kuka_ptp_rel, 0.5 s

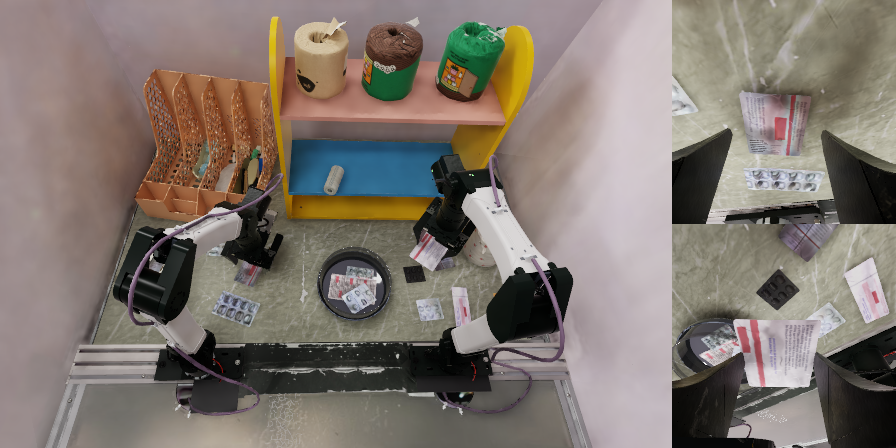R joints 9 86 77 -77 6 48, 242 -259 158, 11 -10 -99, -63 -78 1, 65. L joints -22 95 55 -40 -2 -2, 258 208 24, 17 -3 -99, -33 -94 -3, 85. Camera -175 24 944, 52 -5 -85, -2 -100 4

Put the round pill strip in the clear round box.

R: PTP_REL {A1 11.76, A2 2.33, A3 -0.61, A4 0.62, A5 1.12, A6 16.81}
R: GRIP(54.3)
L: PTP_REL {A1 -0.22, A2 0.13, A3 -0.06, A4 0.19, A5 -0.30, A6 -0.06}
